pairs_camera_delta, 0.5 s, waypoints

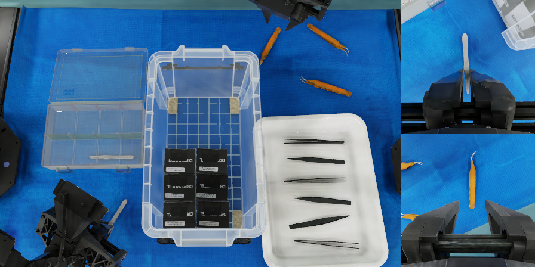R 158 -227 784, -8 45 89, -88 -45 15, 36. L -170 169 710, 36 -12 93, 85 46 -27, 6. Camera 766, -1 -30 -95

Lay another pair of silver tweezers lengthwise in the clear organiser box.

R: position x=+0 y=+0 z=+0 rotation rx=+0.0 ry=+0.0 rz=-0.1 grip=-1 | L: position x=-48 y=-93 z=-21 rotation rx=-3.5 ry=+12.7 rz=+32.6 grip=-6
